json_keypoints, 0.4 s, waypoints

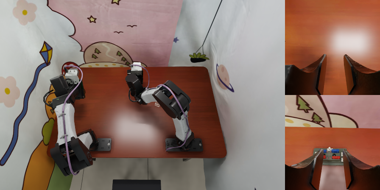R 417 23 90, 97 6 -24, 5 -100 -4, 37. L 267 320 149, 76 0 -65, 0 -100 1, 33. Camera -179 -43 970, 46 2 -89, 1 -100 -2
{"right": {"points": [300.8, 16.1, 118.4, 415.6, 52.0, 90.9, 418.6, -5.3, 88.5]}, "left": {"points": [175.7, 320.8, 226.8, 266.8, 294.0, 148.8, 266.8, 346.6, 148.5]}}

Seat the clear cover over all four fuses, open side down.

{"right": {"points": [275.7, -45.9, 152.8, 361.5, 36.2, 109.0, 390.8, -38.1, 100.8]}, "left": {"points": [175.8, 321.1, 226.6, 266.9, 294.3, 148.6, 266.8, 346.8, 148.3]}}
